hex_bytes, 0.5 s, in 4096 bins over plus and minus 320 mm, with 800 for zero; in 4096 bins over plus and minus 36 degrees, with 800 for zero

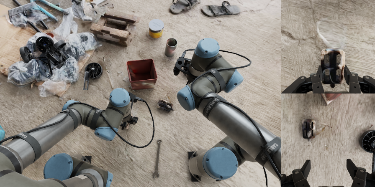R 227 836 401, 0 100 0, 43 0 90, 80. L -88 961 268, 0 100 -1, 95 -1 -31, 50. Camera 999, -1 91 41, 100 1 0

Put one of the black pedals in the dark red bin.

80080080080080080016297E7E055193C787584E24
